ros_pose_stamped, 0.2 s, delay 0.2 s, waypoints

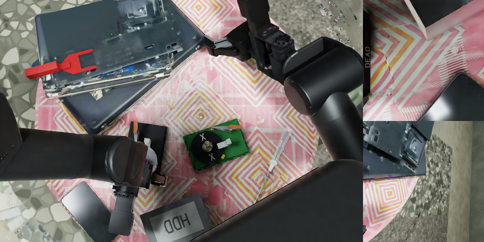R 464 -217 150, 80 14 -59, 17 -99 -1, 107. L 246 112 2, -2 0 -100, 59 81 -1, 95. Camera 153 42 910, 19 -9 -98, -44 -90 0
right_pose: {position: {x: 0.4641, y: -0.2175, z: 0.1502}, orientation: {x: -0.888, y: -0.073, z: -0.453, w: 0.042}}
right_gripper: {position: 0.1066}
left_pose: {position: {x: 0.2456, y: 0.1122, z: 0.0020}, orientation: {x: -0.308, y: -0.951, z: 0.005, w: 0.008}}
left_gripper: {position: 0.0953}

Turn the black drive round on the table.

left_pose: {position: {x: 0.2659, y: 0.1179, z: 0.0004}, orientation: {x: -0.366, y: -0.930, z: 0.001, w: -0.001}}
left_gripper: {position: 0.0864}
